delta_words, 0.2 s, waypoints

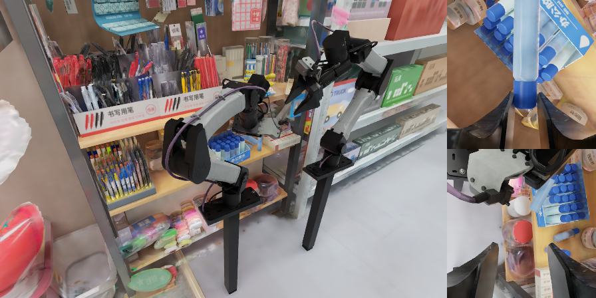R 221 297 742, -81 57 -14, -42 -40 81, 47. L 54 406 779, 11 79 60, -27 60 -75, 21. Camera 604, -1 53 85, 100 1 0

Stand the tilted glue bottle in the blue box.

R right 3 down 6 away 1 tipaway 1 tipright 1 open 1 L left 48 down 19 away 1 tipnear 3 cw 7 tipleft 28 close 12
